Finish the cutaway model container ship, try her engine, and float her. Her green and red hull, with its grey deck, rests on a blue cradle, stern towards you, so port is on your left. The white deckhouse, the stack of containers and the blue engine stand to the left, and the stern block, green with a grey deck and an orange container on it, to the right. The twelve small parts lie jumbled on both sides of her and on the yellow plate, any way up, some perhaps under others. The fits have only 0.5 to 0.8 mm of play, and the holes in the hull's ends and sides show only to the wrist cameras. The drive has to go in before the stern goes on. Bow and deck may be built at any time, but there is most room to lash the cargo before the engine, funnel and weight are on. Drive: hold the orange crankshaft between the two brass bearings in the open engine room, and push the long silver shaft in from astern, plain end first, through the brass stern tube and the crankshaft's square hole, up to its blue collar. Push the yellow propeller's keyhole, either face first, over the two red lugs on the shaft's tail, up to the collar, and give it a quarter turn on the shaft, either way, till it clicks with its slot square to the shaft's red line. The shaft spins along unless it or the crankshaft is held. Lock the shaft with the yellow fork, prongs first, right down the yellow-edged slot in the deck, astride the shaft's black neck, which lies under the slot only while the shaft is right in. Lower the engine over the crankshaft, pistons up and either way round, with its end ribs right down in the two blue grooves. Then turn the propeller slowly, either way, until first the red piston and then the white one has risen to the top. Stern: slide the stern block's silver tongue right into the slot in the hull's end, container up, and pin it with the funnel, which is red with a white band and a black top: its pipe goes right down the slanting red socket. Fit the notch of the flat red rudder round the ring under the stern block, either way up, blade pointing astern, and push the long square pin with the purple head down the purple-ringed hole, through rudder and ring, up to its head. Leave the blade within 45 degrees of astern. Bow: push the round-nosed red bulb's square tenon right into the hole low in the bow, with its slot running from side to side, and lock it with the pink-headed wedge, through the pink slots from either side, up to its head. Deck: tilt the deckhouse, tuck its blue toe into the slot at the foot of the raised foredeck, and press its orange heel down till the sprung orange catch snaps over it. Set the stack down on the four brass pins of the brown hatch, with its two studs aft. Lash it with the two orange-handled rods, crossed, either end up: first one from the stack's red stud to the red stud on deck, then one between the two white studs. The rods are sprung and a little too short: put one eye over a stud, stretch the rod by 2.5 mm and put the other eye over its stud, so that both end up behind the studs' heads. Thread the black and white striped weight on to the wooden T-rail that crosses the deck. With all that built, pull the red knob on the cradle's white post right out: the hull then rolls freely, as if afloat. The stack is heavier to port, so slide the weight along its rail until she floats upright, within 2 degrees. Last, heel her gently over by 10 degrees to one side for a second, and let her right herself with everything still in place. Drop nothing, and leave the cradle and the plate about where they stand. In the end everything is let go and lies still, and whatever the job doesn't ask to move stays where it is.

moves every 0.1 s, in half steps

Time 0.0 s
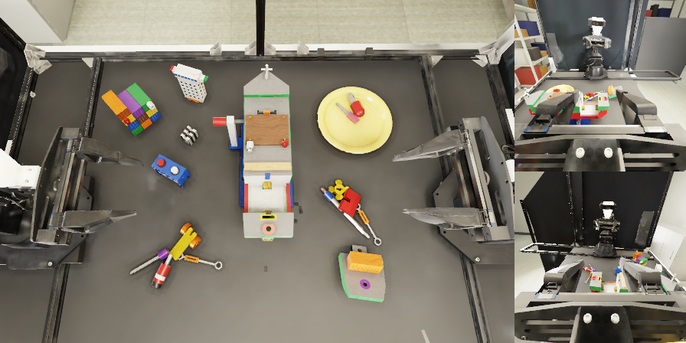C571 R543592279400495493493494600062 L460597279600502498498498400063

R490506512499504493464 L500500514490494504479
R479512525496510487464 L499500528481488509479
R466520546495518477476 L501512551467480520488
R457524557492522471495 L503520568455472528500
R453540579487528460500 L501528589441460533500
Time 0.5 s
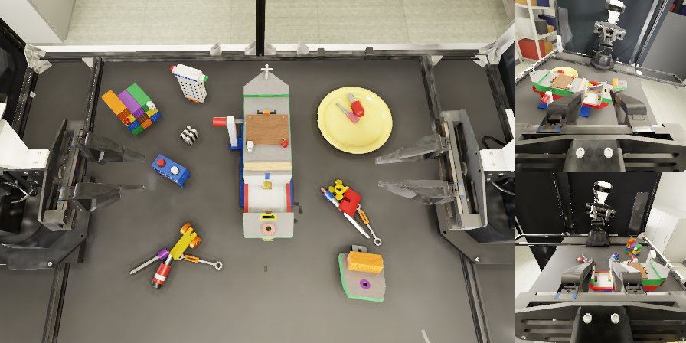C571 R538598286401512502502498600027 L459602288598518509513477404043

R450550596483534453500 L501536603429452539500
R457560615481540447500 L500538612418444538500
R465566621479542446500 L499540616411438534500
R480570625476544445500 L498540615413434530500
R492570626475544447500 L498540615416430527500
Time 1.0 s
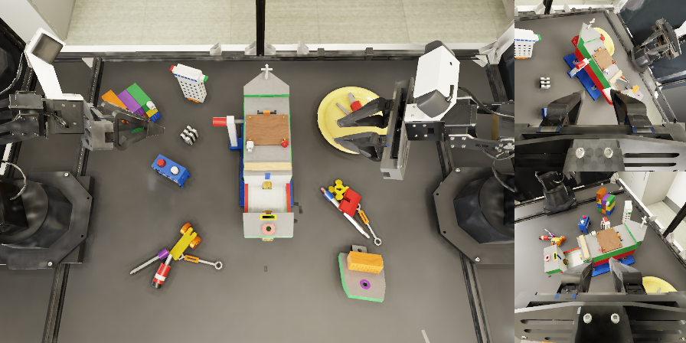C571 R531616310420555524532507594027 L459613312578557526561437452043

R510572625472546450500 L498538612420430526500
R519570622469548452500 L496538613421428524500
R533570617466548452500 L496536613424426522500
R544570615463548452500 L496534613424424519500
R559570607460548455500 L496534610426424517500
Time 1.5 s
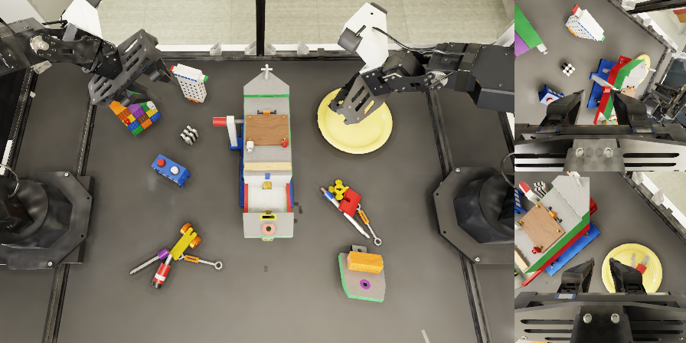C571 R538635335459587526566509574027 L458624335550585518577447537043

R567566601460550458500 L498532612427422516500
R569558589462546462500 L498528603432426515500
R570550577464542465500 L497524596439432514500
R562540560470536471500 L497518582450442511500
R554534546475530477500 L499516569459450509500
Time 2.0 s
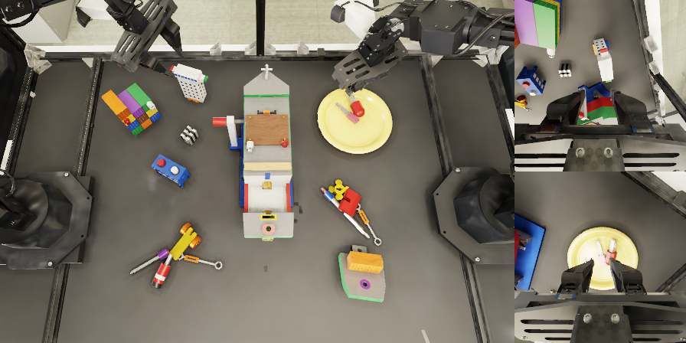C571 R553651350493600505588503548027 L457634355533594495546489588043

R534524531485520487500 L503514547472466505500
R519518520492512494500 L506512530481478504500
R507502513499506499500 L507500516492488500500
R498490510 L505490509499494499500
R497484511 L503480509
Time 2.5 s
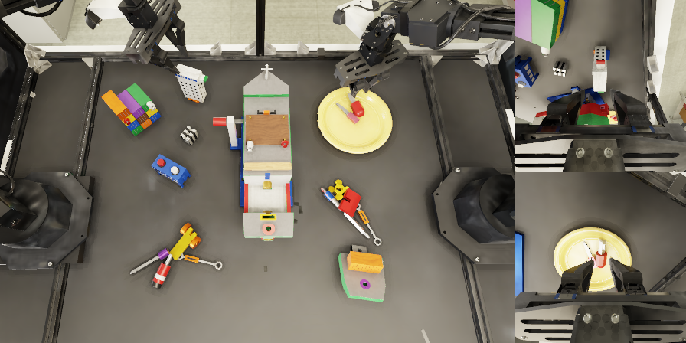C571 R557656352500600498591501542027 L457639359530594487534502594043

R495484510 L501480507
R495484510 L500480506
R495484510 L501480507
R497484508 L501482507
R498488507 L500484503
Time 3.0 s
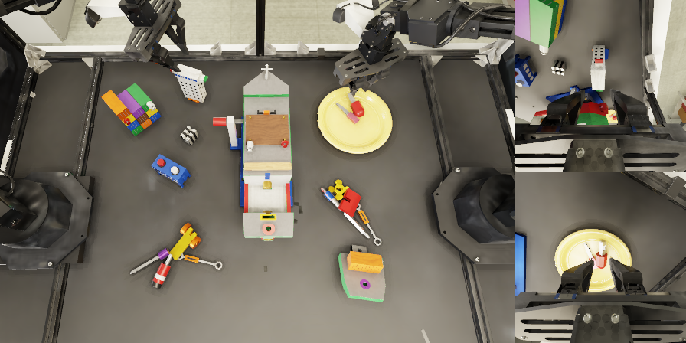C571 R557655353499600499591501541027 L458638360531594488534501594043

R500488503 L500486503
R500490503 L499492501
R500494503 L500496500
hold
hold
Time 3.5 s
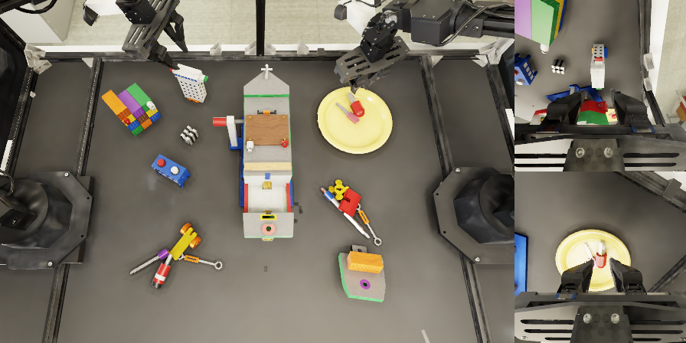C571 R557654353499600500591501541027 L458637360532594488534500594043

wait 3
L496524496
L493546493499502499500
L502560487
L511568482497504500500
L513560488
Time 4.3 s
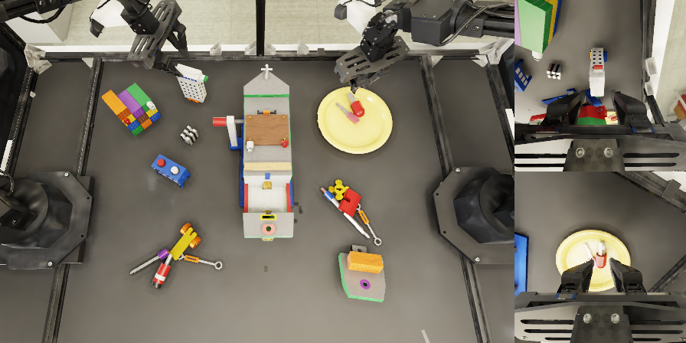C571 R557654354499600500591501541027 L458643360534594490533498594043

L513546491499502501500
L509534492
L507528490
L503526489
L503524489
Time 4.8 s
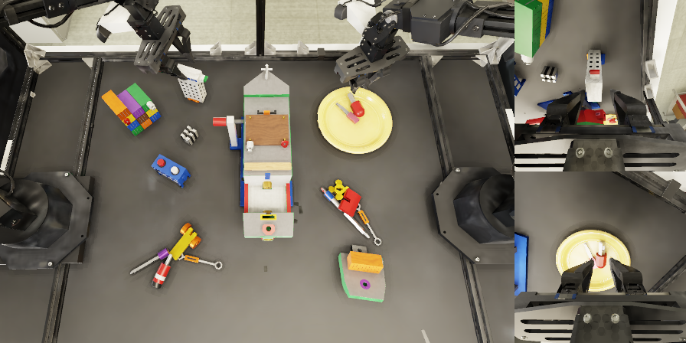C571 R557654354499600500591501541027 L460647361534593491532497595043

L505522487
L503520489
L503518489
L503518489
L503516489
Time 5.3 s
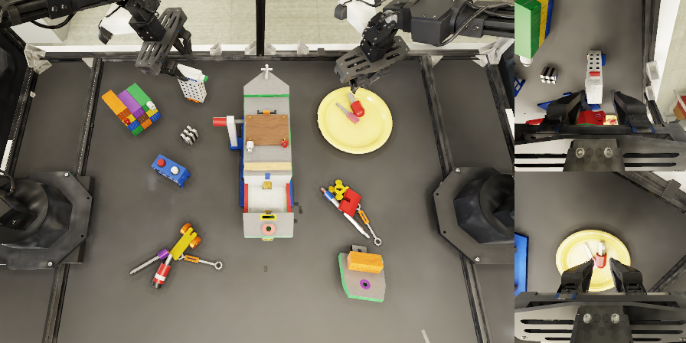C571 R557654354499600500591501541027 L460648361534594490532498595043

L503512489
L500510492
L500506494
hold
hold
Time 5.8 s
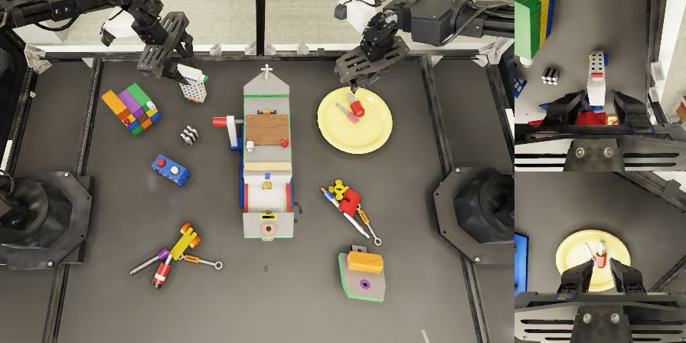C571 R557654354499600500591501541027 L460649359533594489534499594043

hold
L499500501500498500460
L500500500500500500460
L500500500500500500472
L500500500500500500476
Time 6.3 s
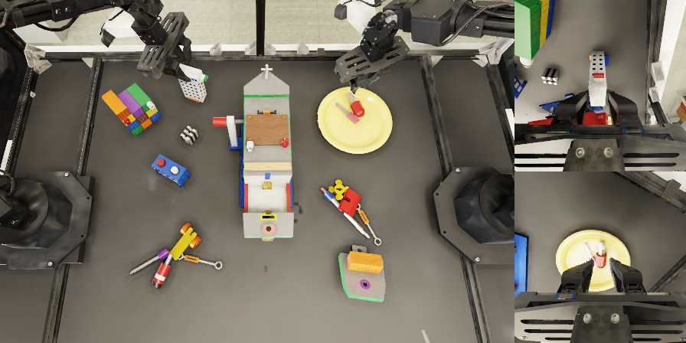C571 R557654354499600500591501541027 L460649359533594489533499594026

L500498503500498500476
L500500500500500500476
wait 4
L501474504503498500490
L504448510506498497490
L511420506503498497490
L517400503503496497490
L534378490499494499490
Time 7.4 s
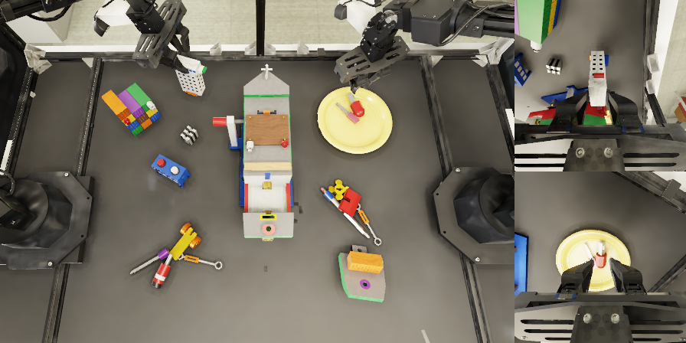C571 R557654354499600500591501541027 L461639359533594488531501595026

L549364479494490497490
L569362466490488498490
L581366460486486500490
L594376451482484501490
L599390448479482501490
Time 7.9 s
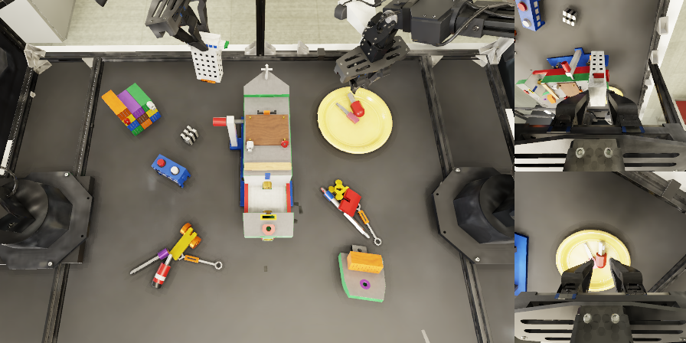C571 R557654354499600500591501541027 L477614351533593481518513598026

L608410443477478499490
L615426439475478499490
L610466441476480501490
L599498448479482501490
L566530468486488500490
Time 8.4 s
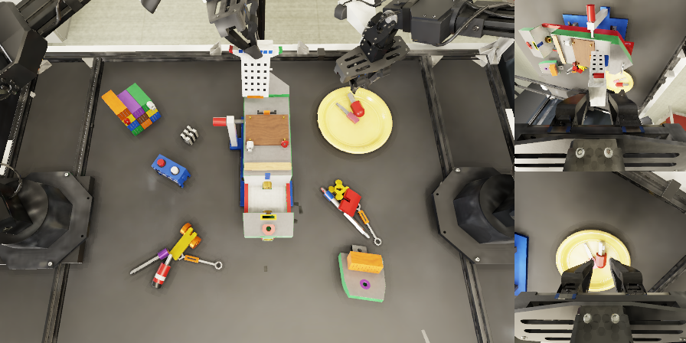C571 R557654354499600500591501541027 L500608339534589471501531595026

L539546486492494500490
L516538499
L504530504
L501514504
L500502503
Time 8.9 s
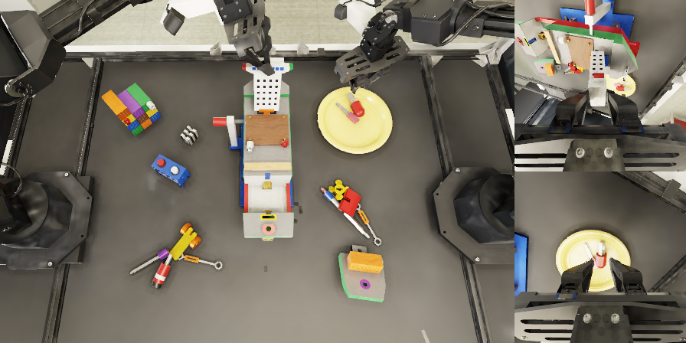C571 R557654354499600500591501541027 L504616338534589469499533594026

L497494503
L497494503
L497494503
L499492501
L499492501
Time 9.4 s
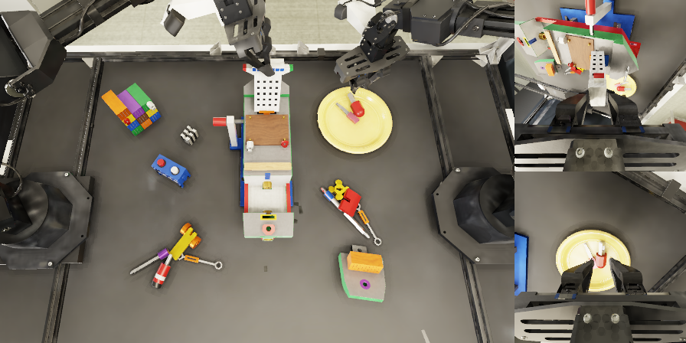C571 R557654354499600500591501541027 L504616338534589468499534594026

L498492504
L498494504
L499492501
L500494500
L500494500
L499496499
L500494500
L500494500
hold
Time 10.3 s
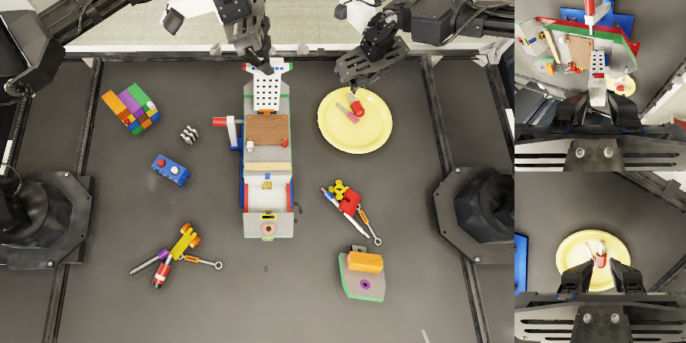C571 R557654354499600500591501541027 L503615339534589469499534594026

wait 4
L501502501
hold
L501506504
L501508504499500499490
L501506504
L498508504
L500508503
L501510501501500501490
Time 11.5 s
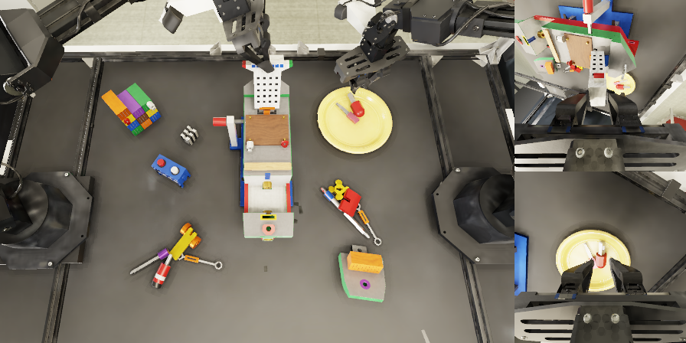C571 R557654354499600500591501541027 L504615339536588469500534594026

L499510501
L499508501504500502490
L499508501506500503490
L500504500507500502490
L500502497508500500490
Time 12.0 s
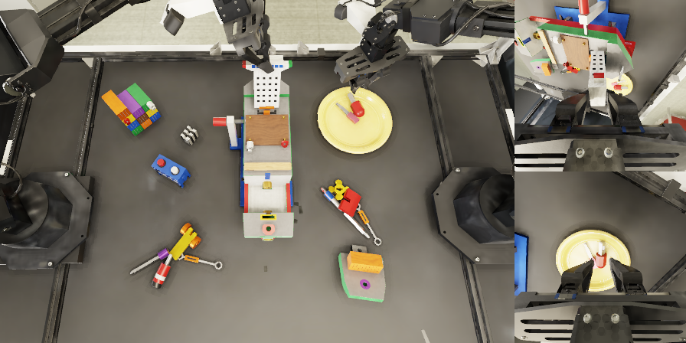C571 R557654354499600500591501541027 L503616340535589471499531595026

L502500496510502499490
L502500496511502500490
L500500497511502500490
L500500500508500500490
hold
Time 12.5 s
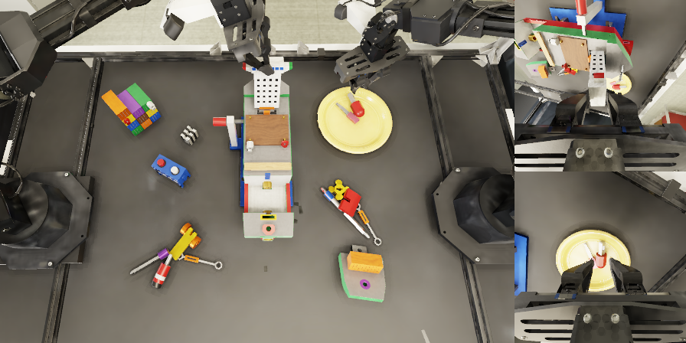C571 R557654354499600500591501541027 L504617339535590476500526597026

hold
hold
hold
hold
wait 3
L500500500506500500490
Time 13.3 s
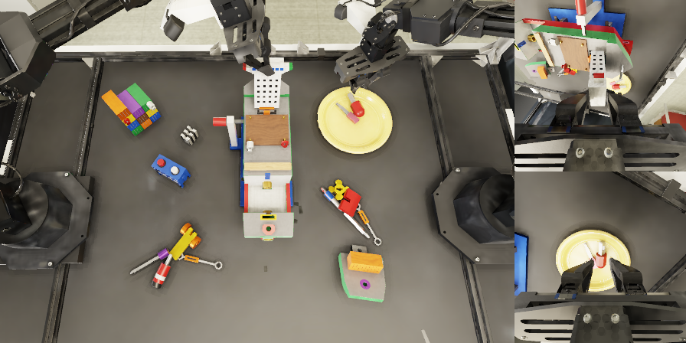C571 R557654354499600500591501541027 L504617339535591477500525597026

L499502496511500500490
L500502494513500499490
L500502492514500500490
L502502493514500500490
L500504494514500500490
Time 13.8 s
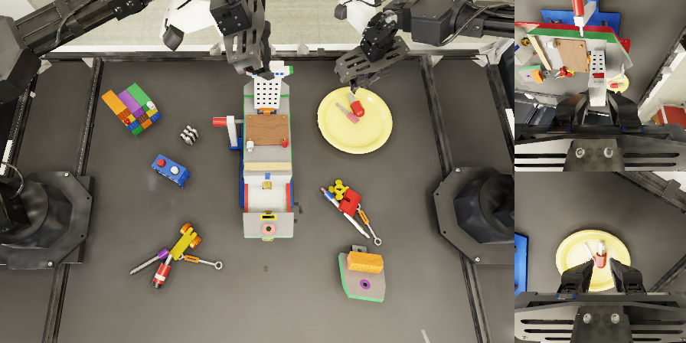C571 R557654354499600500591501541027 L504617337535593486500515599026

L500504494511498500490
L500504494511498500490
L500504494508498500490
L500506494508500500490
L500508494508500500490
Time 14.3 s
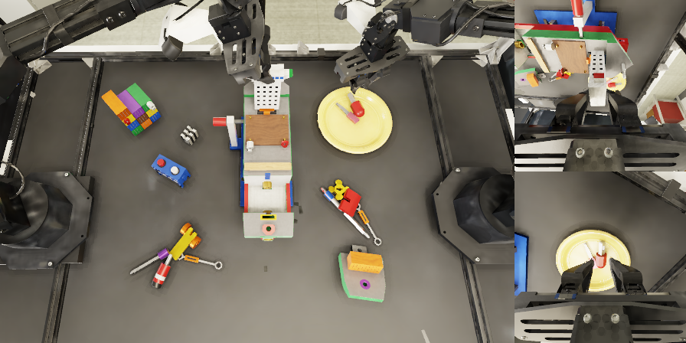C571 R557654354499600500591501541027 L504617336535593493500508600026

L500506494510500502490
L500506494510500502490
L500508494510500502490
L500508494510500502490
L500510494510500502490
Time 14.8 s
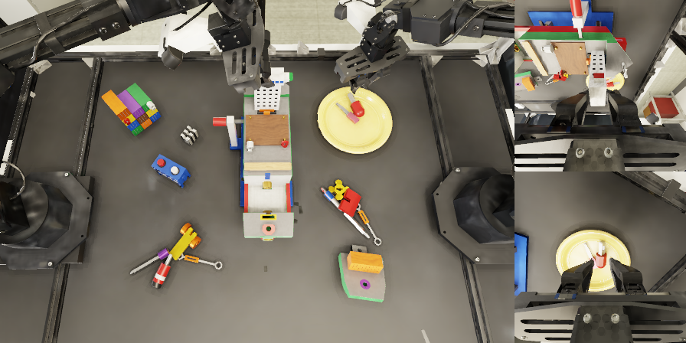C571 R557654354499600500591501541027 L504617334535594500500500600026

L502508496507500502490
L502510496
L500510497504500502490
L501510499
L501512499
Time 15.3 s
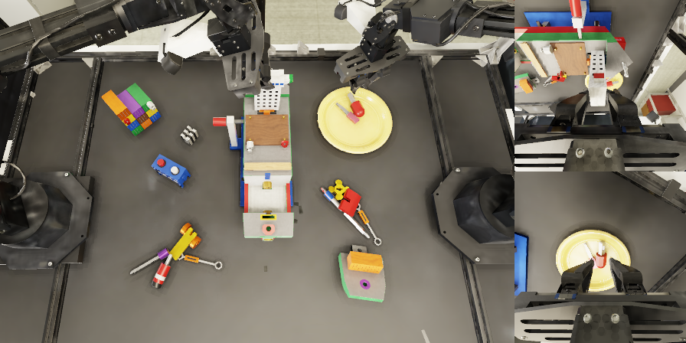C571 R557654354499600500591501541027 L504617334536593503499497600026

L501512499
L500512500
L500512500
L500510500
L500508500
L499510499
L499510501
L499508501
L500510500
L500508500
L499508501
R506498497497500508491 L502500496500500500522
R513500493494500514491 L504494493500500500522
R521500496489502527494 L503494492500500500518
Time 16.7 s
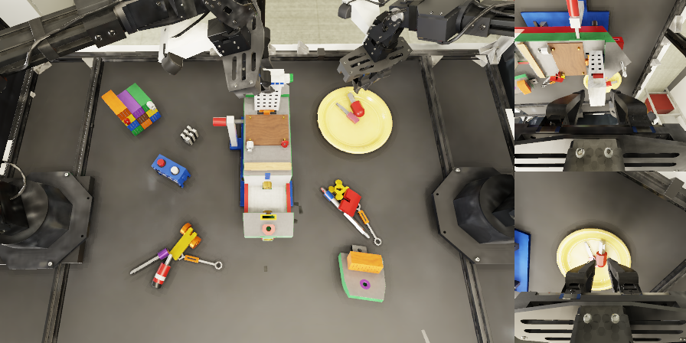C571 R558654353493600498591508542018 L504617334536593505499495600045

R524502499485504533500 L503494489
R528506501479508545500 L499480496499500499500
R530508500473508556500 L496466501499500496500
R532506503471510560500 L489448500
R530506502471512560500 L483436499500502494500
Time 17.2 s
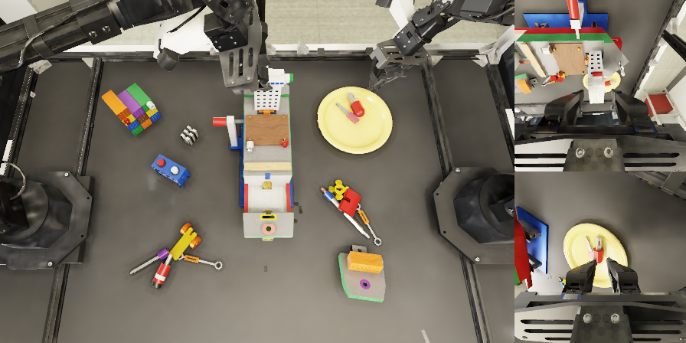C571 R565654355457589484581546536018 L502614335535593506499494600047

R521508499474510551500 L464438485503524497500
R513510499476508544500 L446446471506546500500
R501512499482506533500 L428462455511576503500
R493518498485506525500 L417478443515594505500
R492516494490504515500 L413488436515604505492
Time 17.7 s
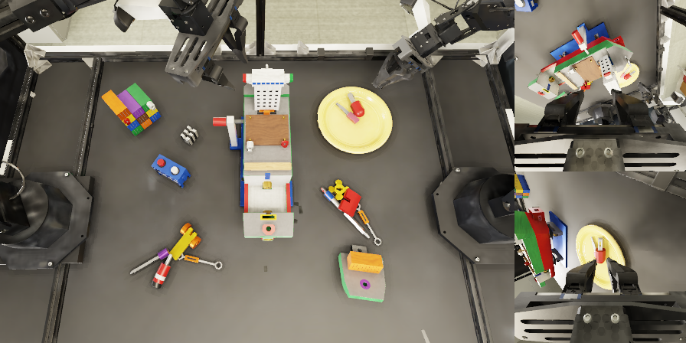C571 R567655356434572477567570526018 L489606328534594497549485586045

R495512491491502508500 L413496433515608505492
R499510490494500503500 L413506431517610506495
R499510490 L412512429517612506500
R499510493 L412520429517612506500
R499510493 L412522429518612508500
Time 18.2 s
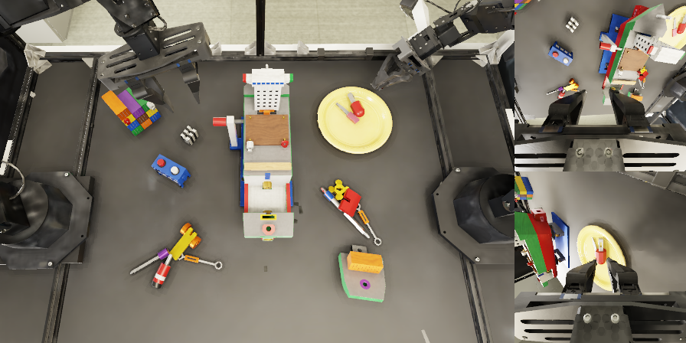C571 R567656356433570477566571524018 L469607315522597487597480513039

R500506494 L413526428518612508500
R499504496 L413530431520612506500
L413536433520612506500
L414542435520612506500
L421546439517604506500
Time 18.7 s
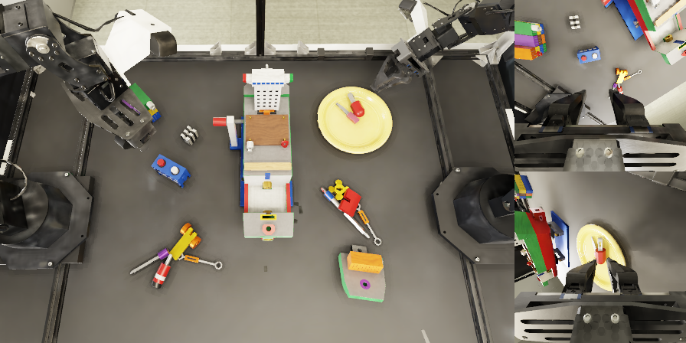C571 R567657355432570476566572523018 L449614302507599491571488430039

L428548444515596508500
L439550453514582506500
L448550459511570506500
L463548469507548504500
L477544478504530504500
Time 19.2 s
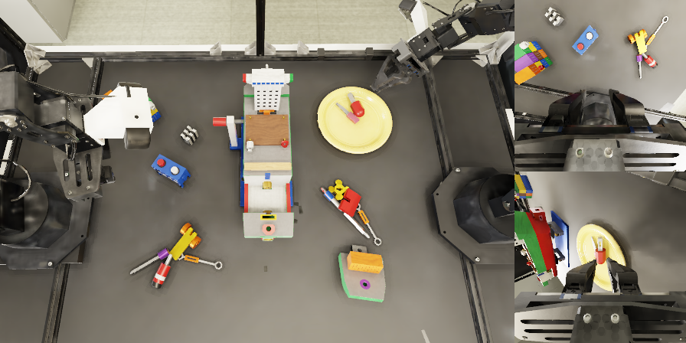C571 R567657355432570476566572523018 L437623294502600499525499403039

L489532485501516504500
L496518490498508504500
L500510492497504506500
L502506493
L503506492
L503506492496502504500
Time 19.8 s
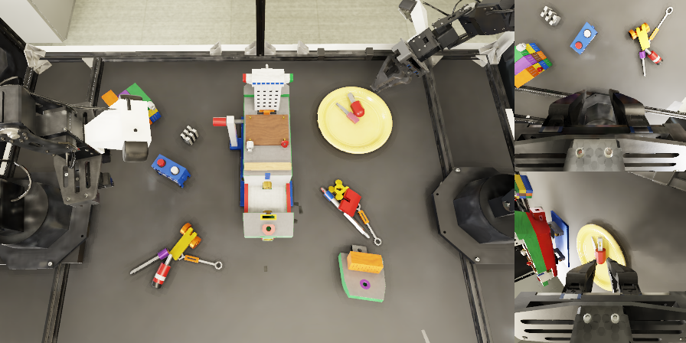C571 R567657355432570476566572523018 L436626293501600500521500402039

L500504492
L502500496
hold
hold
hold
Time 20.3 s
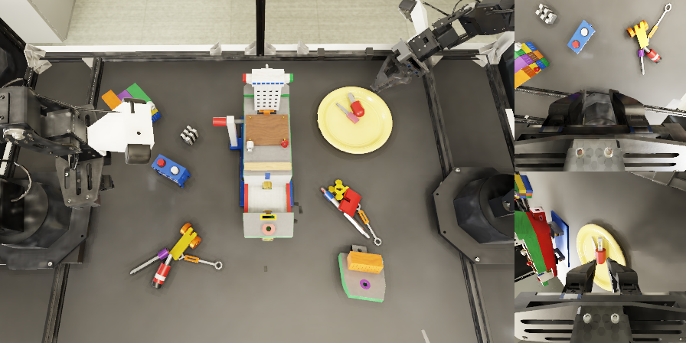C571 R567657355432570476566572523018 L435627292500600499520499402039

hold
R481508504503498500500
R463518504504496499500
R452530496503494497500
R449538487503494497500
R461532490
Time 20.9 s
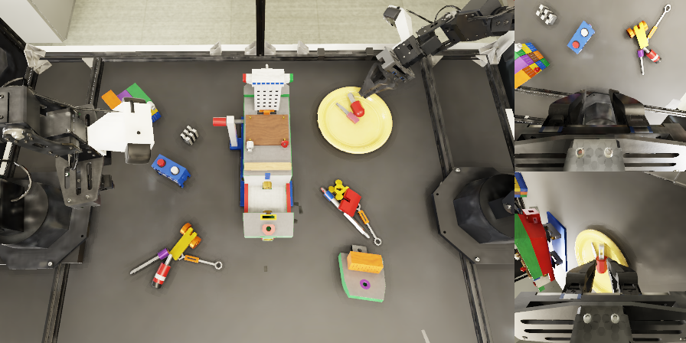C571 R560662354434571475566571525018 L436626292500600499520499402039

R472526493
R483518497
R490512495
R493508496
R492508497
